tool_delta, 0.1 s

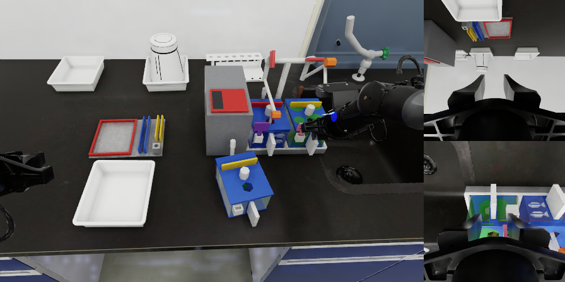R 302 470 437, -3 90 44, -100 0 -5, 36. L -296 334 244, 5 54 84, -100 3 4, 30. Camera 604, 2 75 66, 100 -3 0

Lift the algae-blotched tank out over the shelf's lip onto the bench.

R508499521500503502501 L500500500500500500501
